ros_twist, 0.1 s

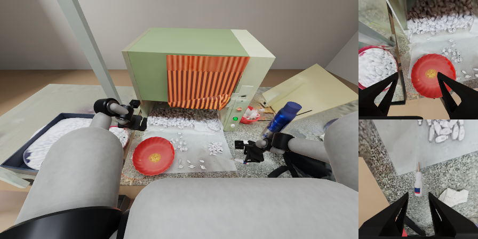R 382 -323 62, 5 14 -99, 97 -26 1, 45. L 481 280 217, 42 -7 -90, -17 -99 0, 89. Base. Camera 64 58 699, 70 0 -72, 0 -100 0

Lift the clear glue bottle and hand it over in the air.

right_twist: {linear: {x: -0.009, y: -0.022, z: -0.011}, angular: {x: 0.00, y: 0.00, z: 0.00}}
right_gripper: {position: 0.046}
left_twist: {linear: {x: 0.000, y: 0.000, z: 0.000}, angular: {x: 0.00, y: 0.00, z: 0.00}}
left_gripper: {position: 0.090}
cmd_vel: {linear: {x: 0.000, y: 0.000}, angular: {z: 0.00}}
